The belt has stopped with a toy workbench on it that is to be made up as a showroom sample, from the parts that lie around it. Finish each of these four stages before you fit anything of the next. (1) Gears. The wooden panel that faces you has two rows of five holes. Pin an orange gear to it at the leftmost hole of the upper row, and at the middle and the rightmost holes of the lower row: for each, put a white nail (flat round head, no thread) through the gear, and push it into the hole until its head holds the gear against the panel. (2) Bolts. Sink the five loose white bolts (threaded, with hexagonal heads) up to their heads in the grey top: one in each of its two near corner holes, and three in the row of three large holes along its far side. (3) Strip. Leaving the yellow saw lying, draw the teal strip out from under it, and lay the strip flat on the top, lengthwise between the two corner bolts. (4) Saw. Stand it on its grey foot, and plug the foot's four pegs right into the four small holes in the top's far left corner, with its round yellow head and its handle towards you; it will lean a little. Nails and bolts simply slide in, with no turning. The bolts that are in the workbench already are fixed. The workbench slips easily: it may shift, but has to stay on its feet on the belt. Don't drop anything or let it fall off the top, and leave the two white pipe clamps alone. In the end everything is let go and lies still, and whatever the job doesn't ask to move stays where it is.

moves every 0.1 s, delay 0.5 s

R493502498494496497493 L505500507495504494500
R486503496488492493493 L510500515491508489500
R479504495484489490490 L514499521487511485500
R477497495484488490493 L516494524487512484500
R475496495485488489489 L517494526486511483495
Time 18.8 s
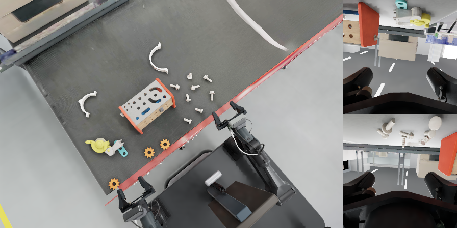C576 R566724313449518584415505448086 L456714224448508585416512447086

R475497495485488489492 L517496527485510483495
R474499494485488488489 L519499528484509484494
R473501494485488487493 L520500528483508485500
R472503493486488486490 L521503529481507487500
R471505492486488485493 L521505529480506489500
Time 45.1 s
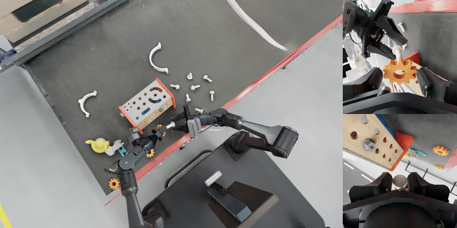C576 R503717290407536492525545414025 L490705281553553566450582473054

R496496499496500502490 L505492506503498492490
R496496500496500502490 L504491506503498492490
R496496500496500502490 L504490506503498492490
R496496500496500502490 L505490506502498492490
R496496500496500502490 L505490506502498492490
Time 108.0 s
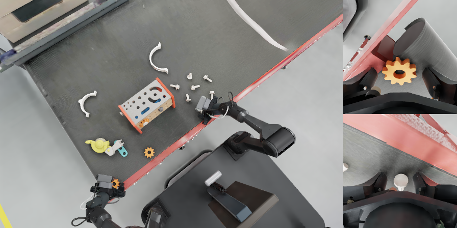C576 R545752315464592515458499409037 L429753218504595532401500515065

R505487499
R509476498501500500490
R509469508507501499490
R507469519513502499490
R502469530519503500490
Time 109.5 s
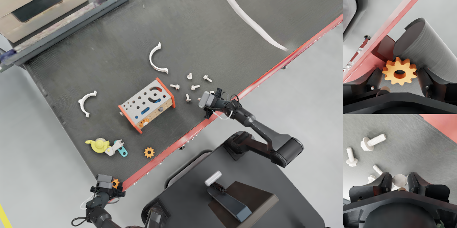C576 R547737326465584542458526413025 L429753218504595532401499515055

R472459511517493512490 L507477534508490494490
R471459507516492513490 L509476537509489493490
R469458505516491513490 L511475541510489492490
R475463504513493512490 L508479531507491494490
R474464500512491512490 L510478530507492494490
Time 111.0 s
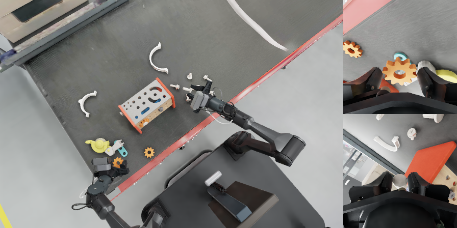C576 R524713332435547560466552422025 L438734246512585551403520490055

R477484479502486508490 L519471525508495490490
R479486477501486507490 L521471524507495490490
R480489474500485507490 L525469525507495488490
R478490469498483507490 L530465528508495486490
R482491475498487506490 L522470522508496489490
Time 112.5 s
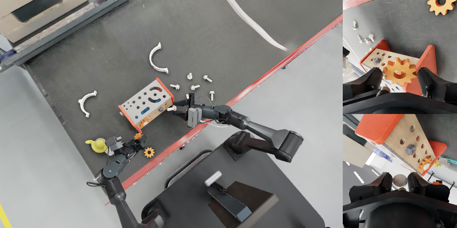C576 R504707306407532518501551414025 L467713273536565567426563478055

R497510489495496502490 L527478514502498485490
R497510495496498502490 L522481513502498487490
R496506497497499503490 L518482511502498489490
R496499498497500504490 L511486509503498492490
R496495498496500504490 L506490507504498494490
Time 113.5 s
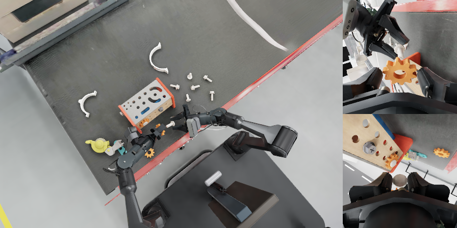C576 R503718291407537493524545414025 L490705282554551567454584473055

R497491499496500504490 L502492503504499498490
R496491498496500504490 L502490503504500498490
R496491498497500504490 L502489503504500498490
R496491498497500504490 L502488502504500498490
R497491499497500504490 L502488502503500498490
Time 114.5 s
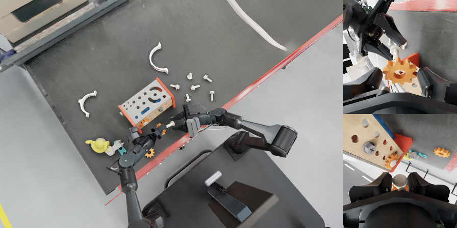C576 R502718291407536493524545414025 L490709283554550568455585472055

R497491499496500504490 L502488502503500498490
R496491499496500504490 L501488502503500498490
R496490499496500504490 L501488502503500498490
R496490498497500504490 L501487502503500499490
R496488498497500504490 L501486502503500499490
R496488499497500504490 L501486502503500498490
R496489500496500504490 L501487502503500498490
R496489500497500504490 L501488501503500499490
R496488499497500504490 L502488501503500499490
R496488499497500504490 L502488501503500499490
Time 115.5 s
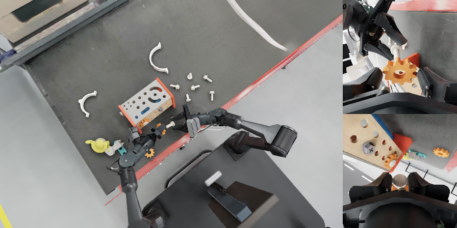C576 R503718291407536493524544414025 L490709283554550568456585472055

R496488499497500504490 L501488501503500499490
R496488500497500504490 L502488501503500499490
R496488500497500504490 L502488501503500499490
R496488500497500504490 L501488501503500499490
R495488499497500504490 L501488501503500499490
R495488499497500504490 L502488501503500499490
R495488500497500504490 L502488501503500499490
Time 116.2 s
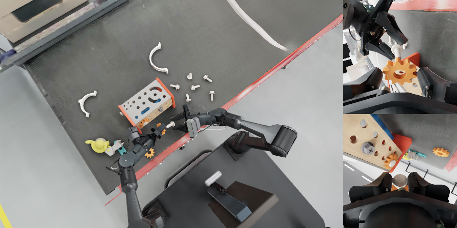C576 R503718291407537492524544413025 L490709283554550568456585472055

R496488501497501504490 L502488501503500499490
R496488500497501504490 L501488501503500499490
R496489500497500504490 L501488501503500499490
R496489501497501504490 L501489501503500499490
R496489501497501504490 L501489501503500499490
R496489500497500504490 L501490501503500499490
R496489501497501504490 L501490501503500499490
R496489500497501504490 L501490501503500499490
R496490500497500504490 L501491501503500499490
R497490501497501504490 L501491500503500499490
R496490501497501504490 L501492500
R496490500498500504490 L501493500
R497490500498500504490 L501493500
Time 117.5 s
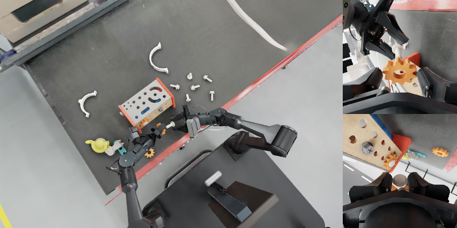C576 R503718290407537492525544413025 L490708283554550568456586472055

R497490500497500504490 L500494500
R496490500497500504490 L501494499
R496490499497500504490 L501493499
R496490499497500504490 L501494500
R496490500497500504490 L501494500
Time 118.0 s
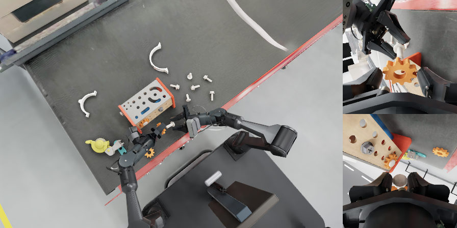C576 R503718290407537492525544414025 L490708284554549569457586473055

R496490500497500504490 L501494499
R496490500497500504490 L501494499
R496490499497500504490 L501494500
R496490499497500504490 L501494500
R497491500497500504490 L500494500
R497491500498500503490 L500494499
R497491500498500503490 L501494499
R497492501498501503490 L501494500
R497492501498501503490 L501494500
R497492501498501503490 L501494499
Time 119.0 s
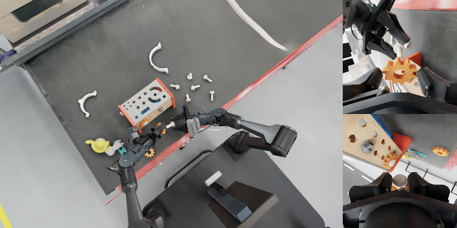C576 R502718290407536492525544413025 L490708284554548569457586473055

R497492501498501503490 L500494499
R497492501498500503490 L501494500
R498492501498500503490 L501494500
R497492500498500503490 L500494500
R497493500498500503490 L500494499
R497493500498500503490 L500494500
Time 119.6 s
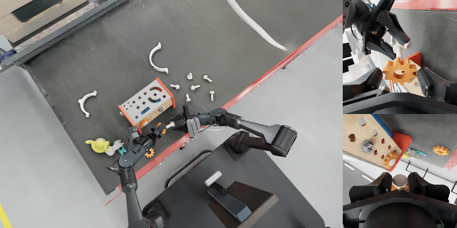C576 R502718290407536492524543413025 L490708284554548569457586473055

R498493500 L501494500
R498492500498500503490 L501494500
R497491500498500503490 L501493499
R497490500498501503490 L501492499
R497490500498501503490 L501492499
R497491501498501503490 L501492500
R497491502498501502490 L501492500
R497491502498501503490 L501493500
R497491501498501503490 L501493499
R497491501 L501493500
R497491501 L501493500
R498491501 L501493499
R498491501 L501493500
R497492501 L501493500
R497491501 L501493500
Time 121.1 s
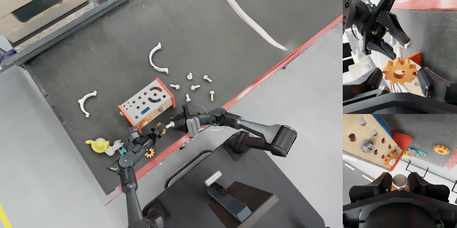C576 R502717290407535492524543413025 L490707284554548569457586473055

R497491501 L501493500
R498491501 L501493500
R498491501 L501494499
R497491501 L501495499
R497492501 L501497499
R498491501
R498491501
R497492501
R497492501
R498492501
R498492501
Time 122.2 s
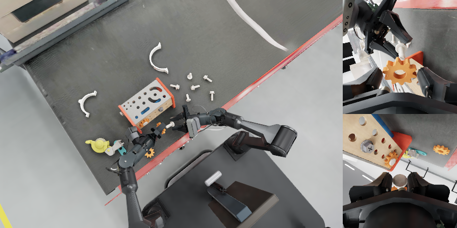C576 R502717290407535492524543413025 L490706284554548570457586474055

R498492501
R498493500
R498493500
R498493500
R498493500
R498493500
R498494500
R499495499
R499495499
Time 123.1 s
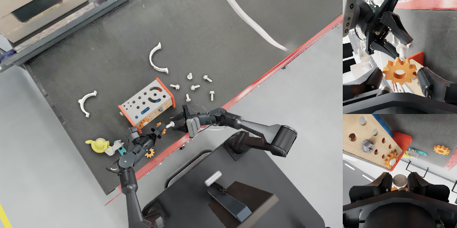C576 R502717290407535492524543413025 L491706284554547569457587474055

R499496499
R499496499
R499495498
R499496498
R499496499
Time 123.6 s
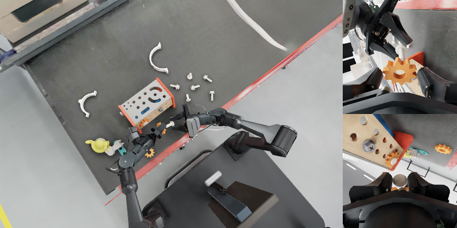C576 R502717291406534492523542412025 L491706284554547569457587474055

R499496499
R499496499
R499496499
R499496499
R499496499 L503502501500500501490
R499496499 L505504502500499502490
R499496499 L507506503
R499496499 L506507504499498502490
R499497499 L506509504499497502490
R499497500 L506510503498497502490
R499498500 L504510502498497502490
R499498500 L501508501499498502490
R500498500 L499507501
R500498501 L499506500
L499506500
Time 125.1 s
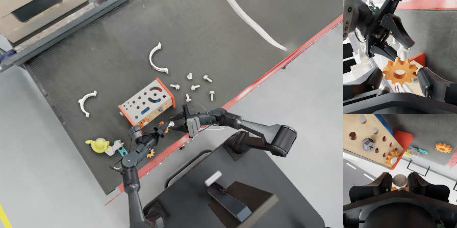C576 R502716290406534492523542412025 L494706285553548570456586475055

L499506500
L499506500
L499506500
L499506500
L499505500
L499503500
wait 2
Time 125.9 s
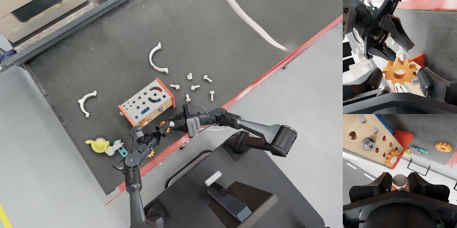C576 R502716290406533492523542412025 L495707285552548570456586474055

hold
L502501500500499501490
L504501501500498502490
L507503503
L507504505
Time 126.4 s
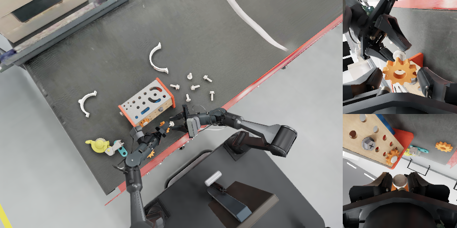C576 R502716290406533492523542412025 L495708285551549570455585473055

L505505504
L505505504
L506506505
L507507506
L508508506
L508508505
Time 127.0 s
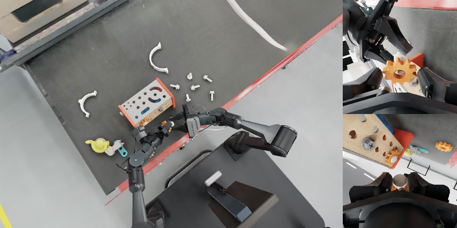C576 R502716290406533492523542412025 L497709286549550571453584473055

R499500497 L508507502498502499490
R499499496 L507507501498503499490
R499498495 L507506500498503499490
R499498495 L508506500498503499490
R499498495 L508506499498503499490
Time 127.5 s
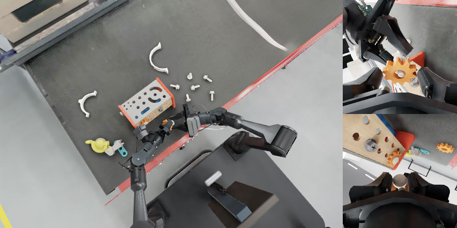C576 R502716292406533493521542412025 L498710288547549573453584473055

R499498495 L507505499498503499490
R499498495 L507506499498503499490
R499498495 L507506500498503499490
R499498495 L508506499498503499490
R499498496 L508505499498503499490
L507505499498503499490
R501501504 L503502500
R501502506 L501502501
R501503506 L501502501
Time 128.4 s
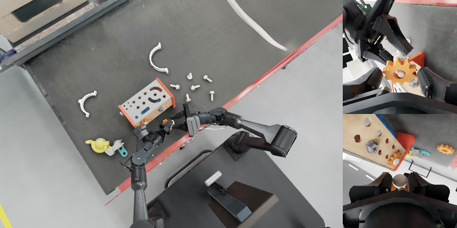C576 R502716291406534493521542412025 L498710289547549573453584473055

R501503506501502498490 L501502501
R501503507501502498490
R501503507501503498490
R501503507501503499490
R501502507501503499490
R501502507
R501502506
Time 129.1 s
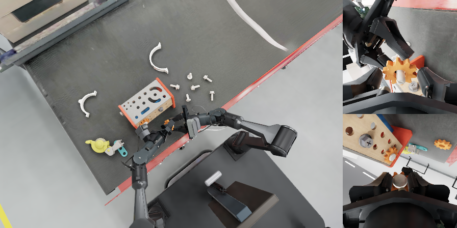C576 R501715289406532490524542412025 L500711288549550571453584473055

R501502506
R501502506
R501502506 L500500500500500500518
R501502506 L500500500500500500518
R501502506 L500500500500500500516
